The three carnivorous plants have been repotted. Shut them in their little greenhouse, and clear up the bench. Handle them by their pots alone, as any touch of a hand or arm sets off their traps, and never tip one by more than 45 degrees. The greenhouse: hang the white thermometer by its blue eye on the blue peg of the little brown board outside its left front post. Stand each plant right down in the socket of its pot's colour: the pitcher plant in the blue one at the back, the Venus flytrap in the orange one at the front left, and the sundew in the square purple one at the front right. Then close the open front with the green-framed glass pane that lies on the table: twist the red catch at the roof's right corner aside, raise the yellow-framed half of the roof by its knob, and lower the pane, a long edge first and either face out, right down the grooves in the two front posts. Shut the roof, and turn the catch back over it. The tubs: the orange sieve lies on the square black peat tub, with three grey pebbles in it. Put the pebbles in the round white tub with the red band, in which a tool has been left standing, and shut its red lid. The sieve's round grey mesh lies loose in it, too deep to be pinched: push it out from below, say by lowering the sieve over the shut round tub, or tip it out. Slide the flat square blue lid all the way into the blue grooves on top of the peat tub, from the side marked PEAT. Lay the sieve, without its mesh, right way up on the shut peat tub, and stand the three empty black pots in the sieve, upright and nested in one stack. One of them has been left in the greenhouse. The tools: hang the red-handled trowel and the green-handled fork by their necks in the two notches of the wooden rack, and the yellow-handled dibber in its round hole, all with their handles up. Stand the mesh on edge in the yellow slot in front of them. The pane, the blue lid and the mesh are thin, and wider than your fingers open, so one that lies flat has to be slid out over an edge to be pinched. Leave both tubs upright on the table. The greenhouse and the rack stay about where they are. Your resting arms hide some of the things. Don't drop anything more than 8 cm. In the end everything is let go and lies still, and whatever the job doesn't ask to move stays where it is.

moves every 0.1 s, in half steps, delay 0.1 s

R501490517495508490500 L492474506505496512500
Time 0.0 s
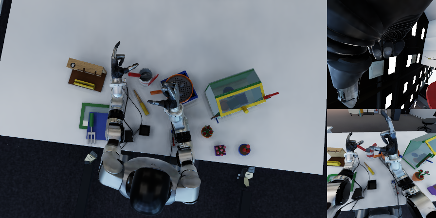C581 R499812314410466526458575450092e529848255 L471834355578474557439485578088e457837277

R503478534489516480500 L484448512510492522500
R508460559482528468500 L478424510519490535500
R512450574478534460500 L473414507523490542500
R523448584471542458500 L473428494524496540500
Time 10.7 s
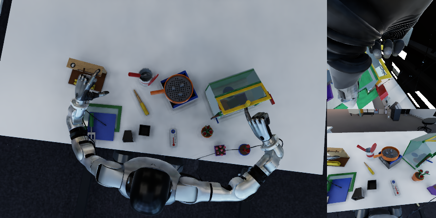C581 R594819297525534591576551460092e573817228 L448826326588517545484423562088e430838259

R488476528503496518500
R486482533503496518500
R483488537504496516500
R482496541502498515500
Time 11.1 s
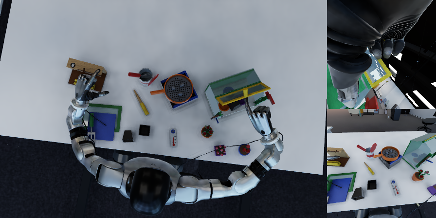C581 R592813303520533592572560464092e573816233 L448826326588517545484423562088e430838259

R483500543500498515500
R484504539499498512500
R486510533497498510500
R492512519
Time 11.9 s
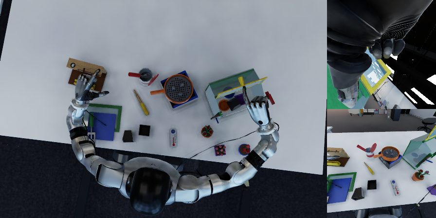C581 R589812311516533593565567465092e572817240 L447826326588517545484423562088e430838259

R493506504
R494504505
R495504503
R498502501
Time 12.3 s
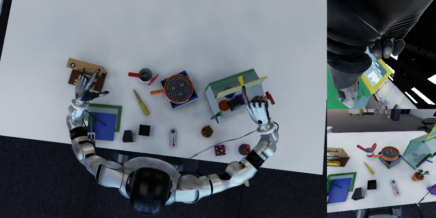C581 R589812311516533593566567465092e572817240 L447826326588517545484423562088e430838259

hold
hold
hold
R500502485
R500504473
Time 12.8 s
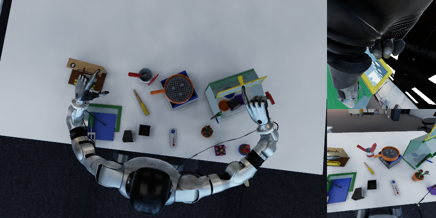C581 R588813311516534593566566464092e572818240 L447826326588517545484423562088e430838259

R500502463497500510500
R499494460493502517500
R493502458474504524487
R489506459462506524487
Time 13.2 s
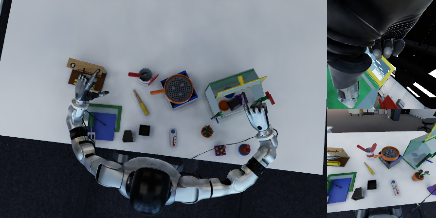C581 R589817305515543589561567458089e573819233 L447826326588517545484423562088e430838259

R479518473451508511482
R475526484445510495487
R468542501449514483493
R468552511454518480500
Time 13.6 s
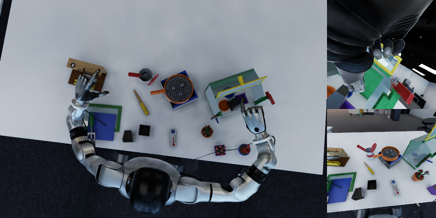C581 R586823300519569570556551435067e574816227 L447826326588517545484423562088e430838259

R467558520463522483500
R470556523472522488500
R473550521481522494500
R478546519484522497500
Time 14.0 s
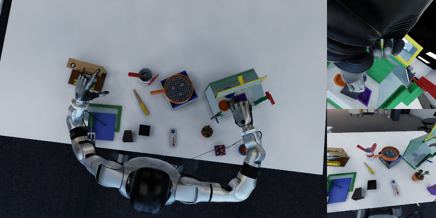C581 R579834303533580550552529420066e573819227 L447826326588517545484423562088e430838259

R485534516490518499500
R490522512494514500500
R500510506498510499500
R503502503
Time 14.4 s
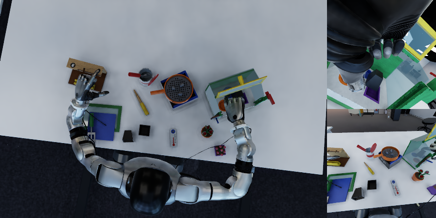C581 R575840306536584541545523414066e572823229 L447826326588517545484423562088e430838259

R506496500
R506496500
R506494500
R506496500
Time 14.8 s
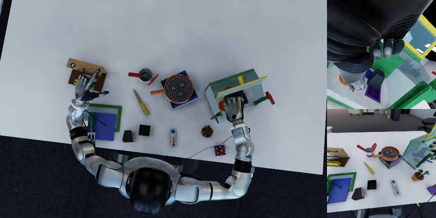C581 R575841306537584540544523413066e572823229 L447826326588517545484423562088e430838259

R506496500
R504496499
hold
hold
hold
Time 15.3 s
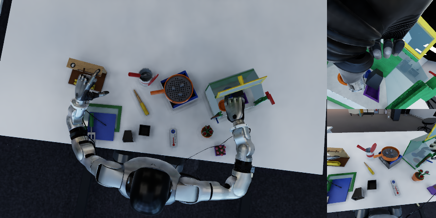C581 R576840306538583541543523413066e572823229 L447826326588517545484423562088e430838259

hold
R507490490502494515500
R514482479504486530500
R518474468504486557500
R517468461503490574500
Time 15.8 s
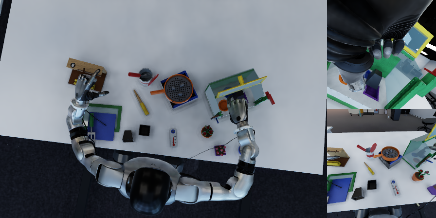C581 R578838304528586542544528415066e573821228 L447826326588517545484423562088e430838259

R515466463501502582500
R511466464499512583500
R506472471496522578500
R503474476493530575500
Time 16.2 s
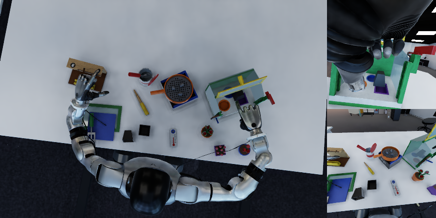C581 R581835297489591541524542413066e573819227 L447826326588517545484423562088e430838259

R501476488493538569500
R495476494491542566500
R497478503491546558500
R496482507491548552500
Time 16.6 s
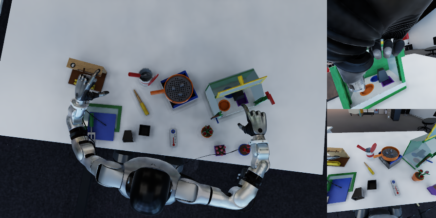C581 R582833294464584540485537408066e573818219 L447826326588517545484423562088e430838259

R499488512491550545500
R502492513490550541500
R506500516490552535500e502504507
R507508519489552532500e503506520
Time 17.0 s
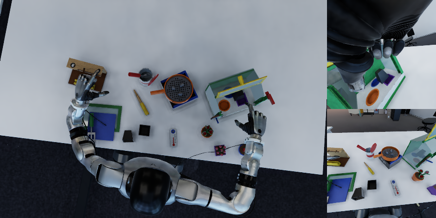C581 R581832296456577547451524416066e573816217 L447826326588517545484423562088e430838259

R510516524490552528500
R514530523486552525500
R516534525486548519500
R517540528485544514500
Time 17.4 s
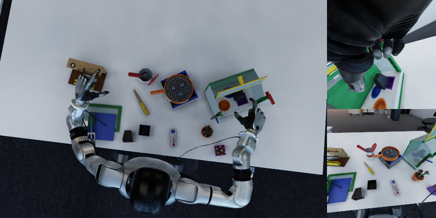C581 R582831301461571559425512435066e573818223 L447826326588517545484423562088e430838259

R517542528487538509500
R523540528489534503500
R525536520490526497500
R524526517493522494500
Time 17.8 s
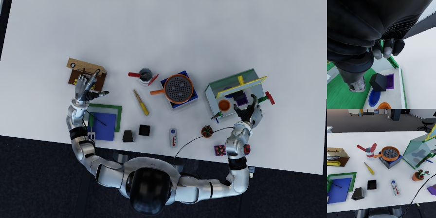C581 R584835307468571563413504451066e572822233 L447826326588517545484423562088e430838259

R516516509495512494500
R508506507497506495500
R506502502
R506498502
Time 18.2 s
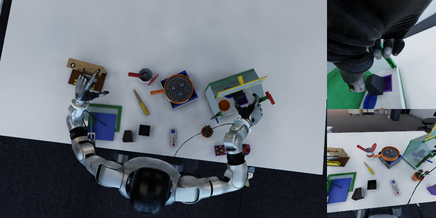C581 R585838309473573563410504457066e571823236 L447826326588517545484423562088e430838259

R504500501
hold
R503498503
hold
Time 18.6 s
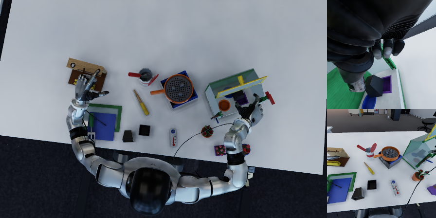C581 R586838309475574563410505457066e571823237 L447826326588517545484423562088e430838259

hold
hold
hold
R496512507
R492522514
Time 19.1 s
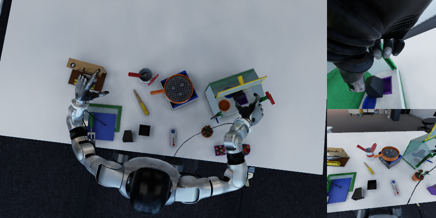C581 R586838309475574563410506457066e571823237 L447826326588517545484423562088e430838259

R492528519500498500500
R494530521
R494530521
R494530521501498498500
